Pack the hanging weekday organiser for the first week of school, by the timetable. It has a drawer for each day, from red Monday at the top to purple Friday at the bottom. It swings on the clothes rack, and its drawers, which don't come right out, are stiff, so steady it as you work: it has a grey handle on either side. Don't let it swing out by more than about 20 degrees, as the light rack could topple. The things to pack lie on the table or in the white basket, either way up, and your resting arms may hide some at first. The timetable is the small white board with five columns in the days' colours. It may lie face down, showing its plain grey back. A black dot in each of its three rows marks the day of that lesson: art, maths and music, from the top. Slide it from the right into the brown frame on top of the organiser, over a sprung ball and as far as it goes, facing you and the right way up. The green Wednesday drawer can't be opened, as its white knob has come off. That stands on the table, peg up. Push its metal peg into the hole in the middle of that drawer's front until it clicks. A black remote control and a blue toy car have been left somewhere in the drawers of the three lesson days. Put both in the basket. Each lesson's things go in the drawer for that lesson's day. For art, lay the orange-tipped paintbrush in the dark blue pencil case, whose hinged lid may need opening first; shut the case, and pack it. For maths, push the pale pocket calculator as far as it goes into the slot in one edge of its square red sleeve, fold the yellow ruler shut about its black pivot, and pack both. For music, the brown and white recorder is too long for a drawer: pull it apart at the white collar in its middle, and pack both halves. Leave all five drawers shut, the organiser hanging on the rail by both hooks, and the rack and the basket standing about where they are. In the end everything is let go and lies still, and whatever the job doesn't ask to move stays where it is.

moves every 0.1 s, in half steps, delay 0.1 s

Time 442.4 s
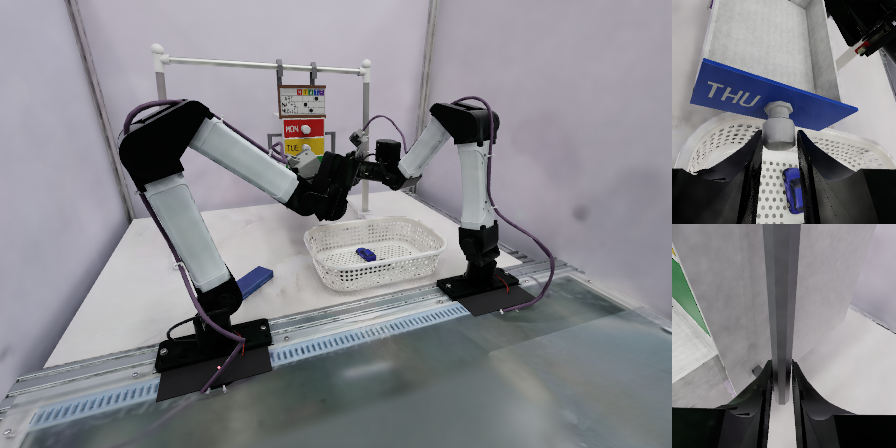C524 R494573502411499545545500589012 L491573441482517597583450524024

L498502496
hold
hold
L500502497499500502517
L498502499499498502517
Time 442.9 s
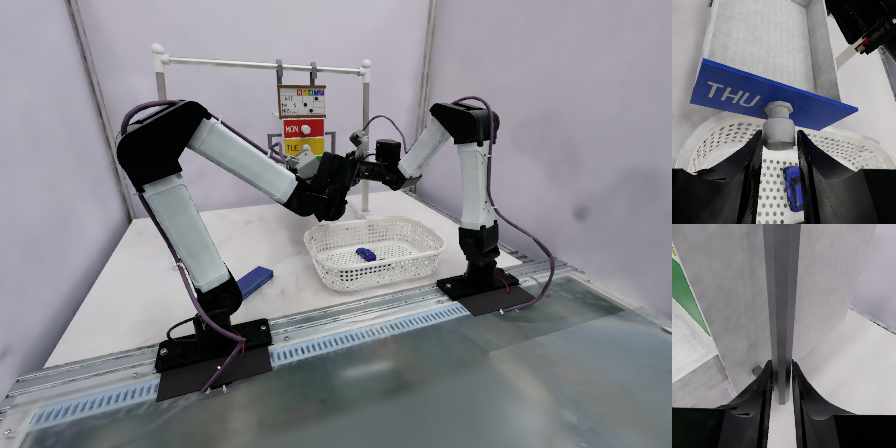C524 R494573502411499545545500589012 L491573441482517597583450524024

L498502499499498502516
R495502490496494502490 L495506503
R492504485493492502490 L492508506499496504500
R492504485493492502490 L492508506
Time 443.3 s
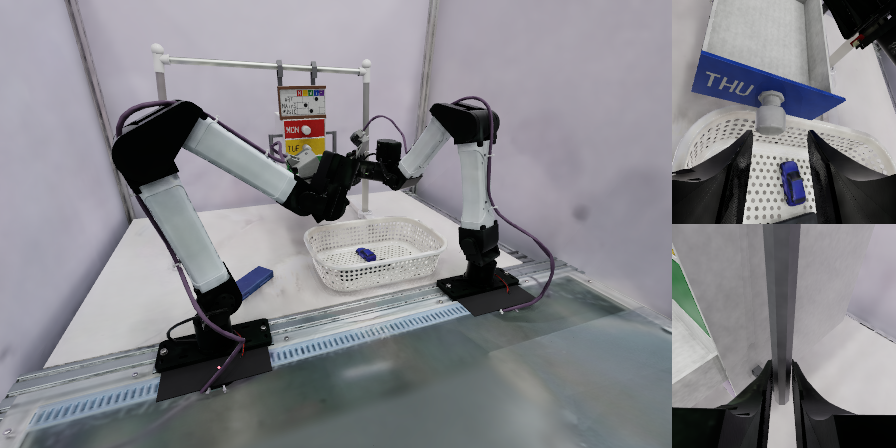C524 R496572504412498548548496587012 L492573439484517597583449522039

R492504485493492502490 L495506506
R492504485493492502490 L503502481499498504500
R493504486493492502490 L509500458499500504500
R493504489493494502490 L507500451492512512500
